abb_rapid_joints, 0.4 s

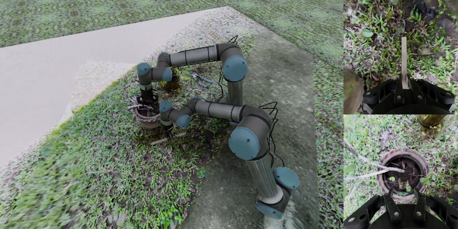R joints 75 -72 85 -103 -90 -100, 628 -332 232, 0 1 -100, -100 8 0, 67. L joints 38 -53 80 -112 -88 -60, 528 -146 74, -3 9 -100, -13 99 10, 17. Camera 645 492 1130, -13 -62 -78, -98 21 0
T_ROB_R: MoveAbsJ [75.3,-72.0,84.6,-102.6,-89.8,-100.3], vmax, fine, tool0;
T_ROB_R: g_MoveTo 67.5;
T_ROB_L: MoveAbsJ [37.7,-53.5,80.4,-111.8,-87.9,-59.8], vmax, fine, tool0;
T_ROB_L: g_MoveTo 17.5;

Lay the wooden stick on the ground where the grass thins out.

T_ROB_R: MoveAbsJ [75.3,-72.0,84.6,-102.7,-89.8,-100.3], vmax, fine, tool0;
T_ROB_R: g_MoveTo 67.8;
T_ROB_L: MoveAbsJ [43.0,-63.3,91.8,-112.3,-86.0,-56.2], vmax, fine, tool0;
T_ROB_L: g_MoveTo 0.5;
